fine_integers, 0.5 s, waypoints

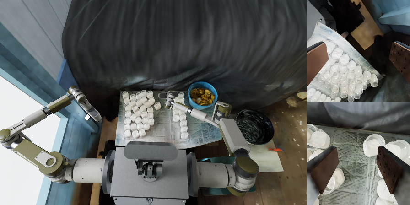R 672 -106 159, 52 8 -85, 16 -99 1, 53. L 369 410 319, -2 1 -100, 64 77 0, 84. Camera -33 0 1461, 43 0 -90, 3 -100 2
67239,-10557,15922,-29776,-2468,-8494,5304,36899,40979,31950,-10553,-29365,-128,8400

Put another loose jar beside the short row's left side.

60244,-4224,15568,-30178,-2458,-6830,5098,36873,40949,31956,-10567,-29361,-125,8399
